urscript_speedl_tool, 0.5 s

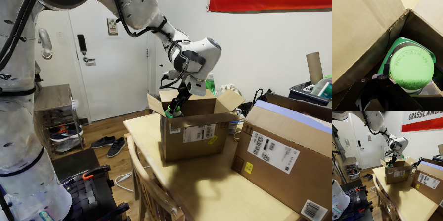R 54 379 713, -34 90 26, 58 -1 81, 58. Camera 602, 1 48 88, 100 -3 0

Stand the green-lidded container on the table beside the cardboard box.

speedl(in_tool([0.000, -0.001, -0.001, 0.00, 0.00, 0.00]), a=5)
rq_move(201)
